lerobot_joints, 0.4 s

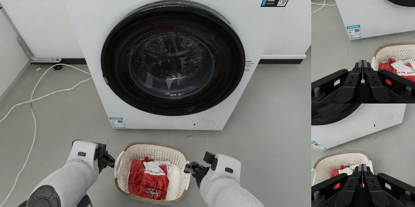R joints 8 48 3 -64 3 153 -23, 897 -100 290, 63 15 -76, -16 -94 -31, 2. L joints 0 60 -3 -45 0 146 -36, 939 227 279, 65 -5 -76, -14 -99 -5, 2. Camera 659 21 934, 62 3 -79, 3 -100 -2
{"right_j1.pos": 7.9, "right_j2.pos": 48.4, "right_j3.pos": 2.5, "right_j4.pos": -64.1, "right_j5.pos": 2.6, "right_j6.pos": 153.0, "right_j7.pos": -22.6, "right_grip.pos": 2, "left_j1.pos": 0.3, "left_j2.pos": 60.2, "left_j3.pos": -3.2, "left_j4.pos": -45.1, "left_j5.pos": 0.0, "left_j6.pos": 146.0, "left_j7.pos": -35.9, "left_grip.pos": 2}

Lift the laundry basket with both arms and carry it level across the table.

{"right_j1.pos": 10.1, "right_j2.pos": 51.6, "right_j3.pos": -0.2, "right_j4.pos": -63.2, "right_j5.pos": 0.3, "right_j6.pos": 154.7, "right_j7.pos": -22.0, "right_grip.pos": 51, "left_j1.pos": -1.0, "left_j2.pos": 61.2, "left_j3.pos": -2.9, "left_j4.pos": -47.2, "left_j5.pos": -0.3, "left_j6.pos": 149.8, "left_j7.pos": -37.7, "left_grip.pos": 51}
